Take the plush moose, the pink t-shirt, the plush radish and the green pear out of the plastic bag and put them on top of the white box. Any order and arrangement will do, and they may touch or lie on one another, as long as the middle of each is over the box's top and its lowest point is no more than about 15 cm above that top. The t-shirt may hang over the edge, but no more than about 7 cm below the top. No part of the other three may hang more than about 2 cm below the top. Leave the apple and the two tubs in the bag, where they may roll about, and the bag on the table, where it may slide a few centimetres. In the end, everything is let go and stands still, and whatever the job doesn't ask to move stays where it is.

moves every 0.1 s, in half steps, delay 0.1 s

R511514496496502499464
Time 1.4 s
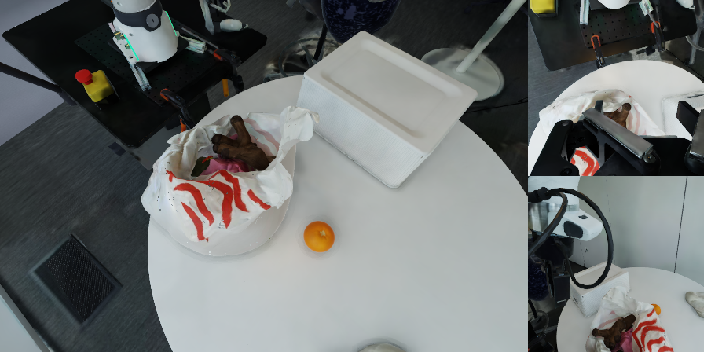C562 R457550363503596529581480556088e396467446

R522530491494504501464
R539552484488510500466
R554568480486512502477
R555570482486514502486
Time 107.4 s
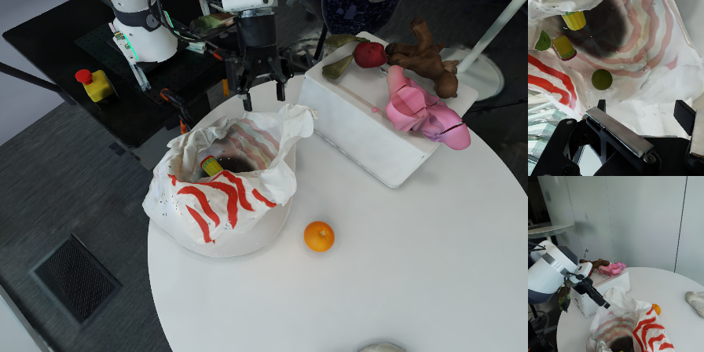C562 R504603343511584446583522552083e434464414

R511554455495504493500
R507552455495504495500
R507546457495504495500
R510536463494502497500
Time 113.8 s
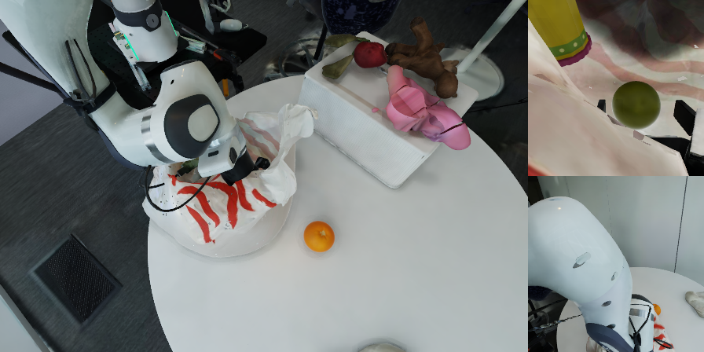C562 R501643299536582456571505570084e424503358

R515524478
R509522481503502496460
R507516481503502496460
R507510483501502496460
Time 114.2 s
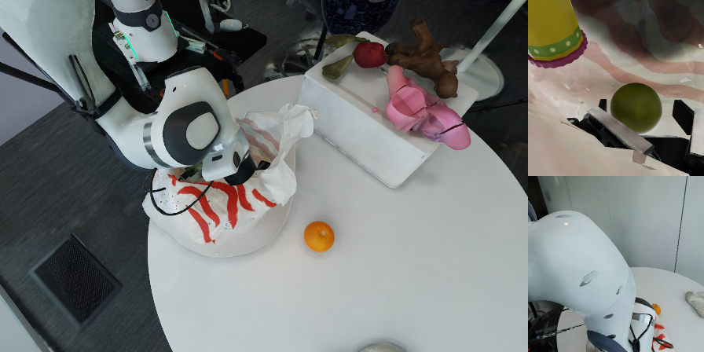C562 R502645298537582457571505570076e423506356

R507508483501502496460
R506506485501502496460
R506508485501502496460
R506508487501502496460
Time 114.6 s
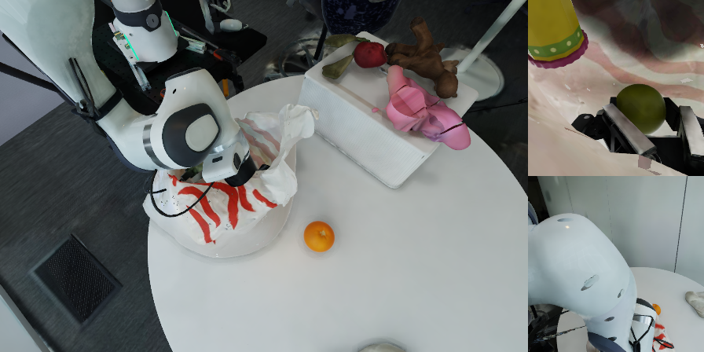C562 R502645297537582456571505570059e422507356

R503508490500500498460
R503508496
R500508500
R500508502
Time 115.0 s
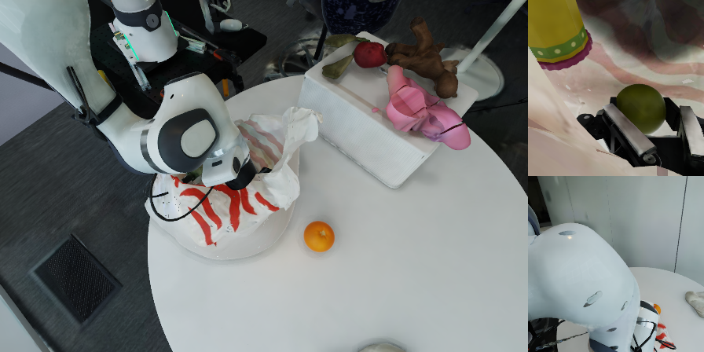C562 R503645295538581456572504570059e420509355

R499506504
R499506504
R499506504
R499506504
R499506504
R499506504
R499506504
R499506504
R499506504
R499506504
R499506504
R499506504
R499506504
R499506504
R490492515
R482476524
R470456538
R458434552
R448416561e447410553
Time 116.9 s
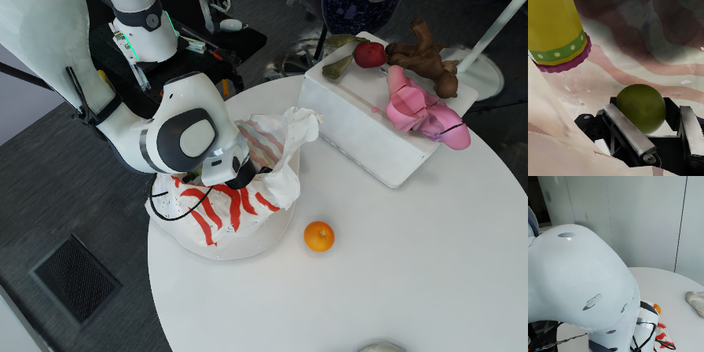C562 R502645297538582457572503570059e418508355

R442398560e444396564
R442388560
R444390564497502508490
R455382580500504512490
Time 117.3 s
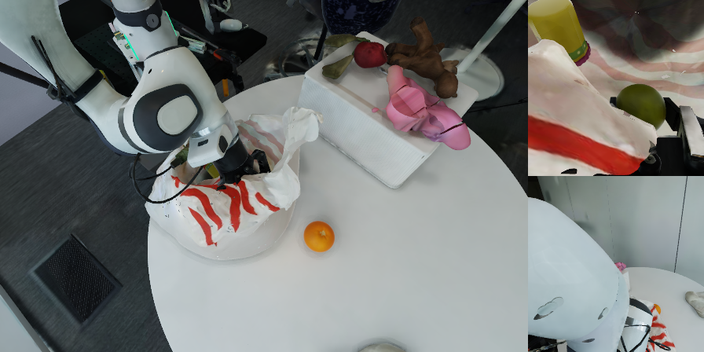C562 R498636304540582458572500570059e412501360

R467370594502504514490e545346630
R480356606504502517490e573336659
R477382584500502516490
R475382585499502518490
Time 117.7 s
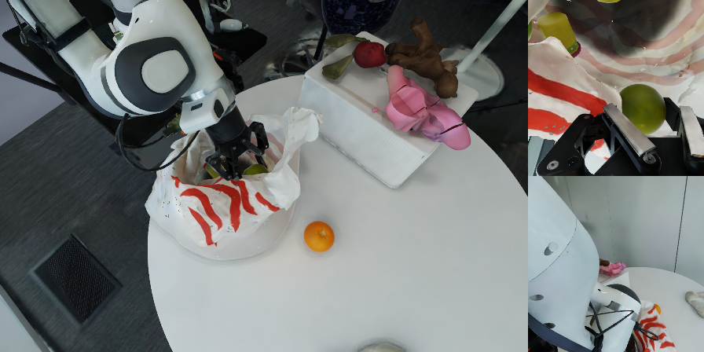C562 R497622314537584462573499569059e414487370

R477382587501504518490
R479390588502504516490
R481392572498504514490
R480398564495504509490
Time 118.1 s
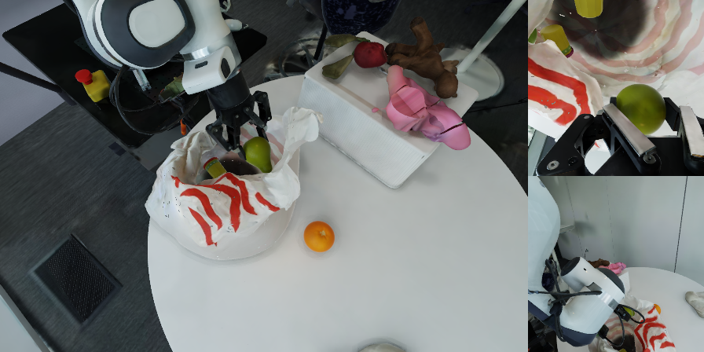C562 R498611325531589465573501568059e424474386

R477408559495502507490
R473430546495502505490
R472448536493500505490
R476462527493500503490
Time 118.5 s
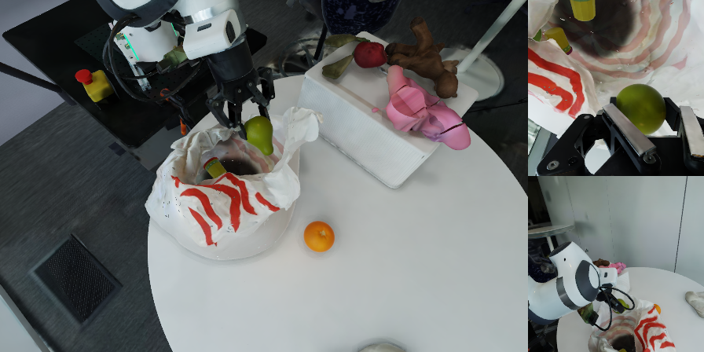C562 R498603330528590466574503567059e428467401

R483468520494500501490
R488472514494500499490
R490472511494500497490e499490534
R493474507494500499490e497492530
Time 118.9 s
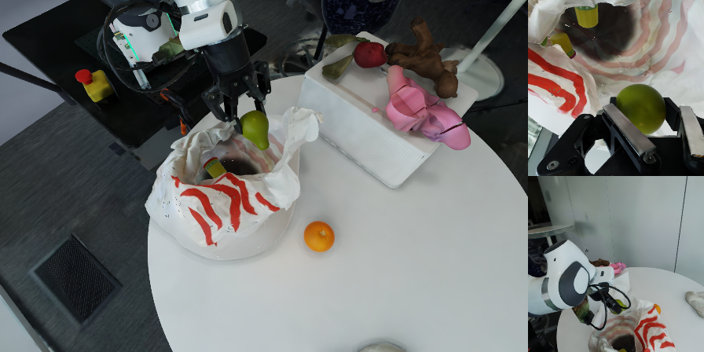C562 R496602332526590466574504567059e429465407

R495476503494500499490
R502480500
R502490500
hold
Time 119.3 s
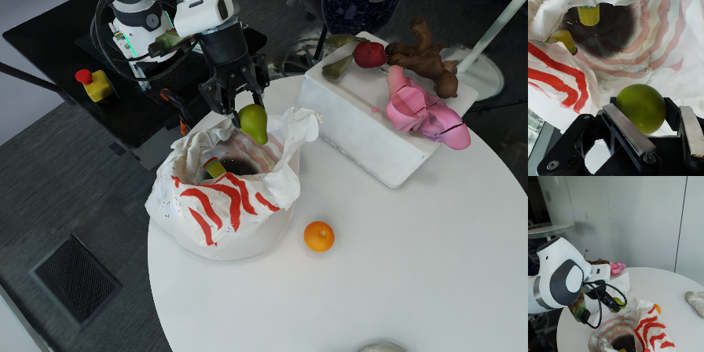C562 R496598333527589463574505567059e429464412

R496506497
R498510498
R500508498e501504480
R504508499
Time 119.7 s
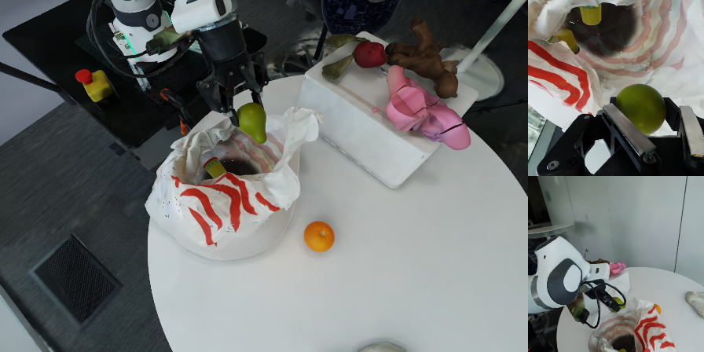C562 R495597333527589463574506567059e428464413

R504508499
R504508499
R503506496
R503504494
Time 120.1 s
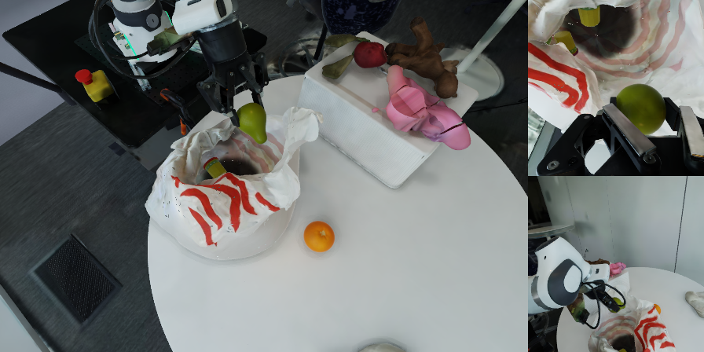C562 R495598334527589463574505567059e428464412

R503500492
R503498492
R503498494
hold
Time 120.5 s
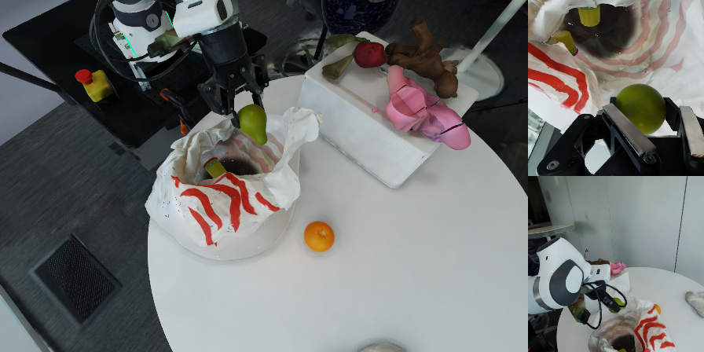C562 R496599333527589463574505567059e429464411

hold
hold
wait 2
R516496513502506498490
R535494524503510494490
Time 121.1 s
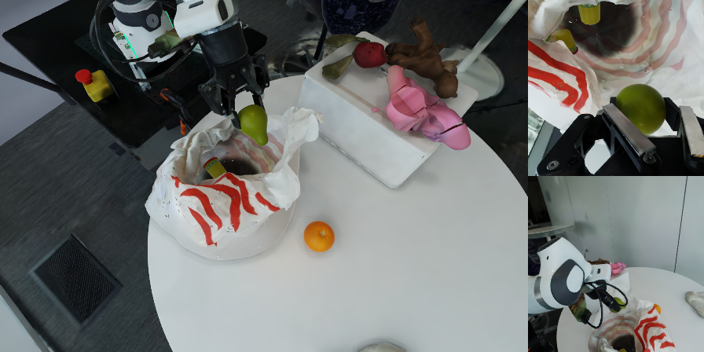C562 R496598333527589463574505568059e429464411

R559488537505514491490
R576484544508518489490
R584482549508520487490
R559486535505518491490
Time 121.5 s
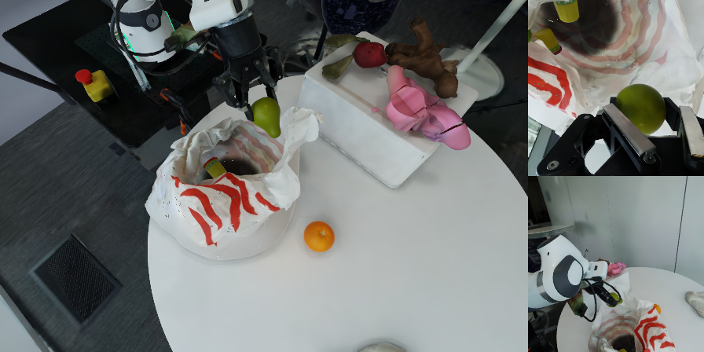C562 R504597338530589465576500565059e430464412

R557486535505518491490
R559484535505520491490
R571482541506522489490
R560486533505518493490
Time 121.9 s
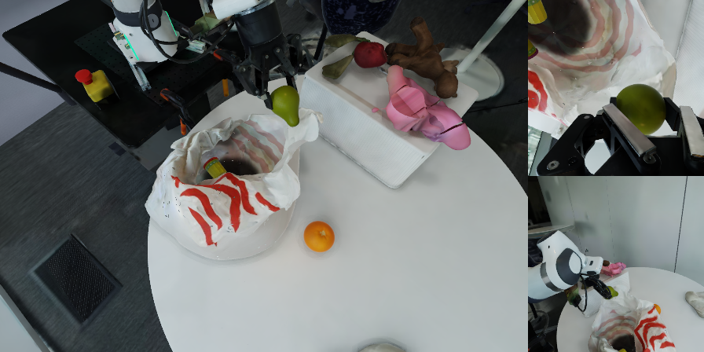C562 R514595344533588466581493559059e432464413

R563486536505518491490
R565488536507518491490
R576488544508520489490
R561492536507516491490
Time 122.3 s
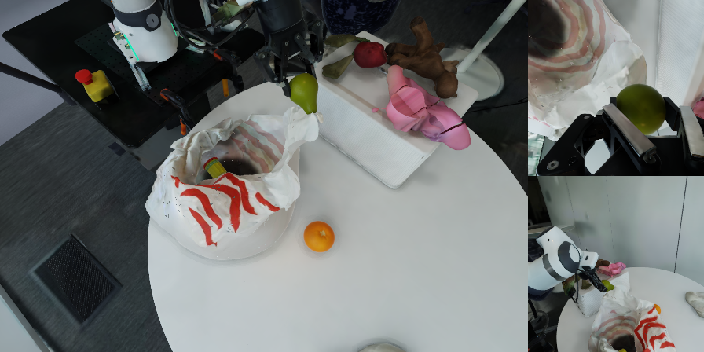C562 R524593349535587465584487553059e433464414

R567492539507518491490
R569492537508518489490
R579490542508520489490
R566492534507516491490
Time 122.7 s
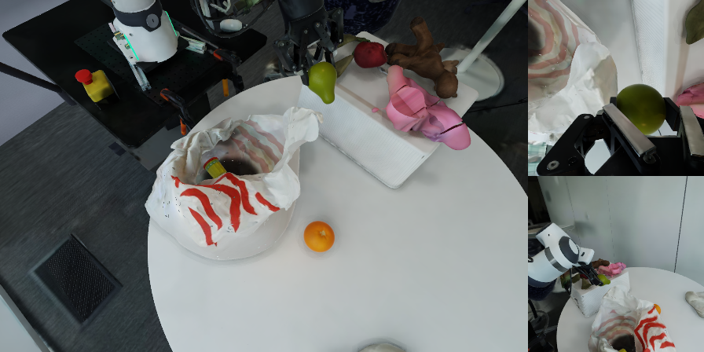C562 R534591355537586466587481546059e436465414

R567492537507518491490
R571492539508518489490
R580490545508520487490
R565494536507516491490
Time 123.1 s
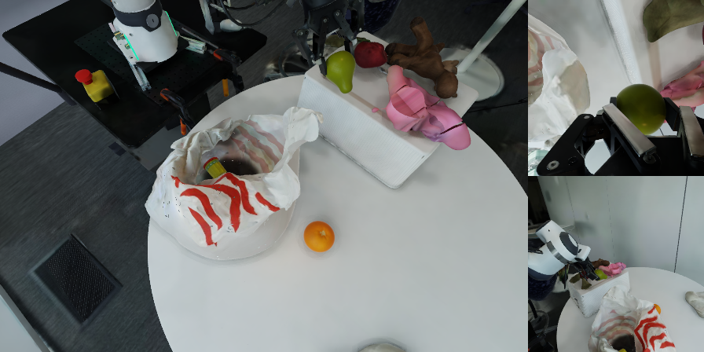C562 R544589361539585466588475539059e438465413

R570504535508518489490
R574512535510522487490
R562516530510518489490
R557530523507514493490
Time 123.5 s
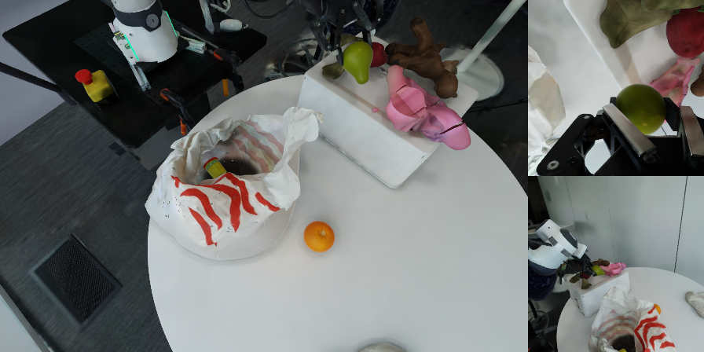C562 R553588366541584465589470533059e441467412

R549542513505508495490
R542554506505506497490
R534562501504506499490
R527550498
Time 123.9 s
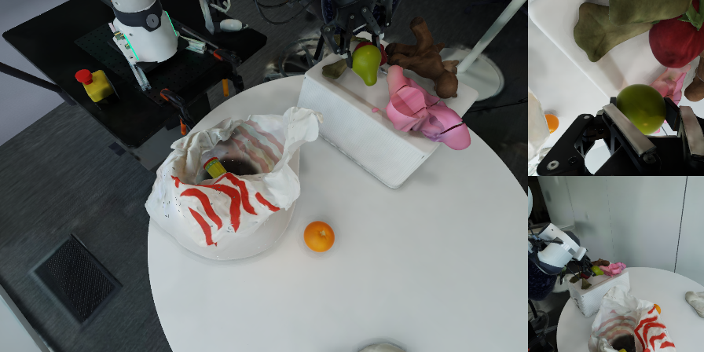C562 R560593369542584465590466529059e447470406

R523546497
R518540499
R516536498
R514530500
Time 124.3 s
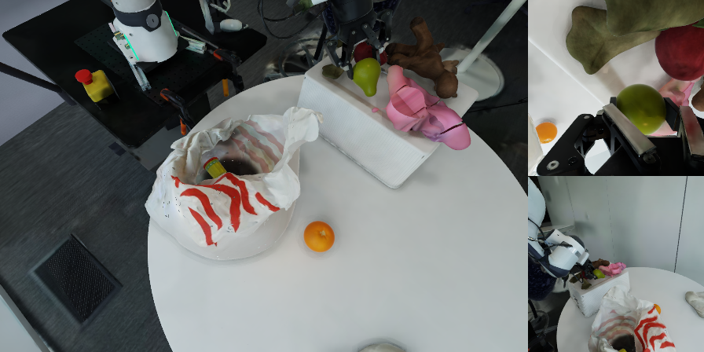C562 R562600368542584466590467528059e452474401

R512526500
R510522502
R510520502
R510520503
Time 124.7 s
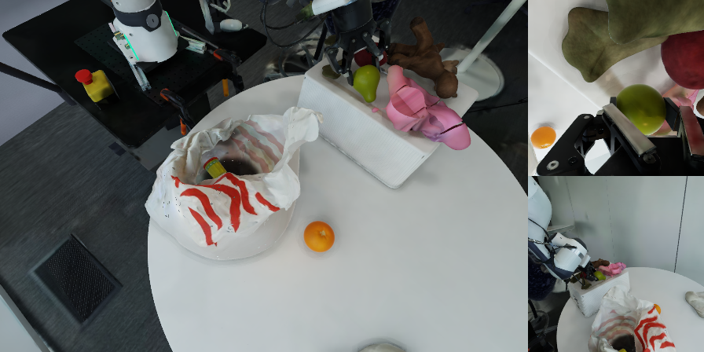C562 R564604368542584466590466528059e454476398

R508524503
R504524503
R501524504
R497520504
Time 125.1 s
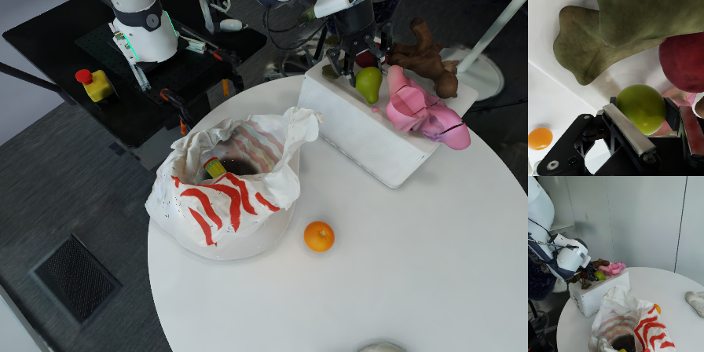C562 R565605367543583465590466528059e455477398

R494518501
R492514501
R492514501
R492514501
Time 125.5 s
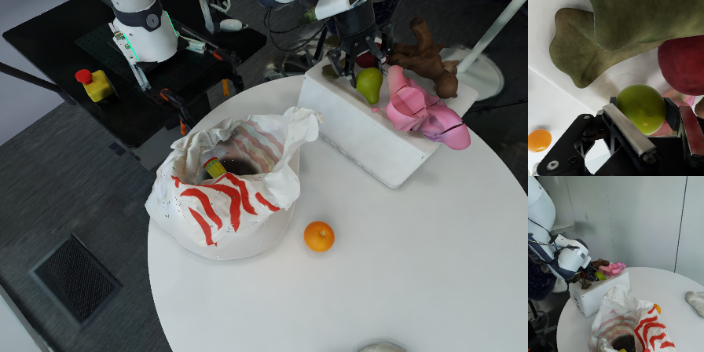C562 R566606368543583466590465528059e456478397

R492514501
R492514501
R492510499
R494504497
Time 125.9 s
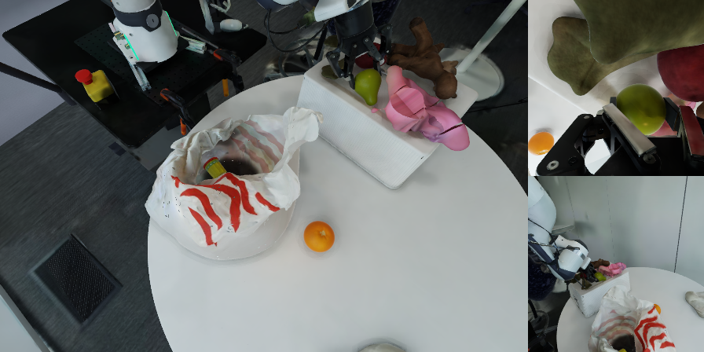C562 R566607368542584466590465527059e457478397

R494504497
R494504497
R494502499
R496502499
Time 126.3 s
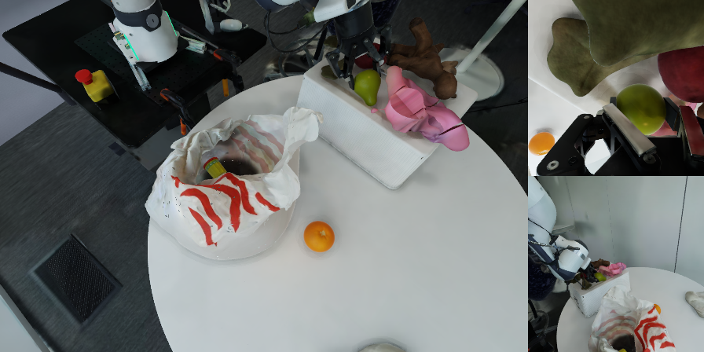C562 R565607368542584466590466526059e457478397

R496500499
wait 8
R496498501500498500516
R496498501500498500516
R498498502500498500516
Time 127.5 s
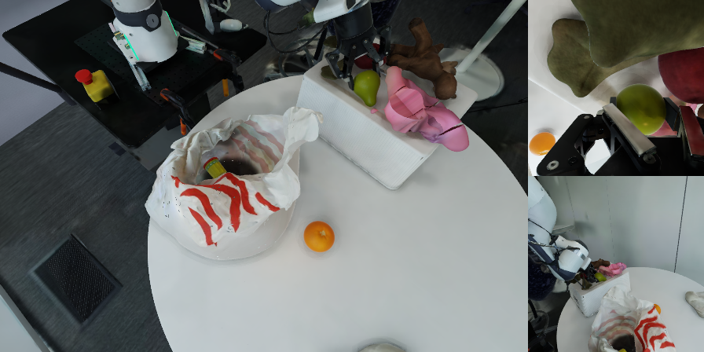C562 R565608368542584466590466526062e457479397

R502494500500498500510
R512486500
R514484502
R514484502
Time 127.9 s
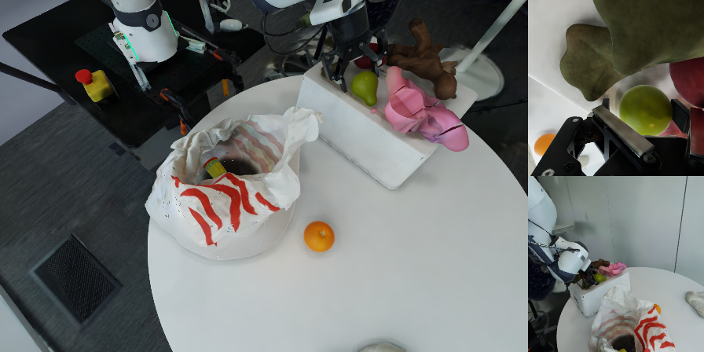C562 R563609368541585466591467526075e457479396

R514486502
R514486502
R512490504
R507494505
R503498505
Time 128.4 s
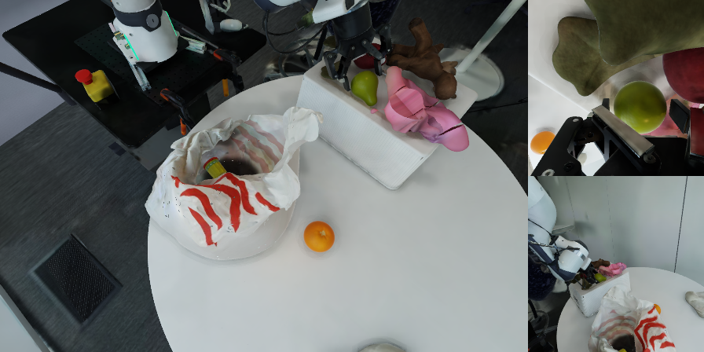C562 R565608367542584465590466527075e456478397

R497482506
R491464509
R484434514
R473414520
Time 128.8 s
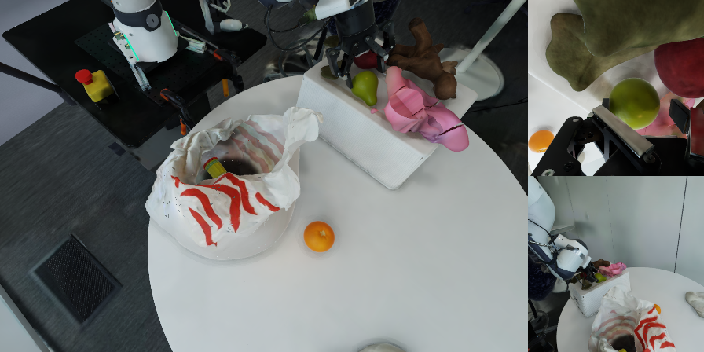C562 R566605368542584466590466527075e455477398

R462398523
R454392521
R449384517
R446378512
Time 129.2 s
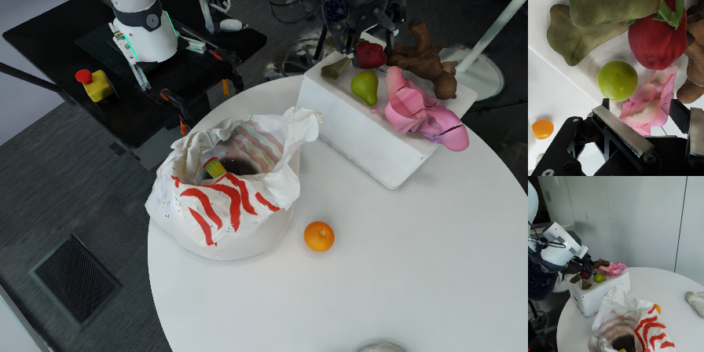C562 R565590370542584467590465526075e448471406

R448396508
R453414505
R461450504
R471478504
